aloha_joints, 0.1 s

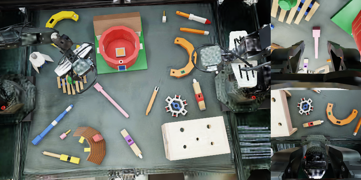R joints -2 -40 27 0 102 -1, 1 -320 273, 0 0 -100, 100 0 0, 42. L joints 28 -2 37 -35 52 97, 66 143 89, -36 -32 -87, 67 -74 0, 46. Camera -191 -26 901, 23 -2 -97, -5 -100 0
[0.490, -0.029, 0.654, -0.618, 0.913, 1.687, 0.72, -0.032, -0.691, 0.463, 0.009, 1.775, -0.015, 0.66]

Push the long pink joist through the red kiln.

[0.482, 0.000, 0.686, -0.662, 0.848, 1.724, 0.74, -0.032, -0.691, 0.463, 0.009, 1.775, -0.015, 0.64]
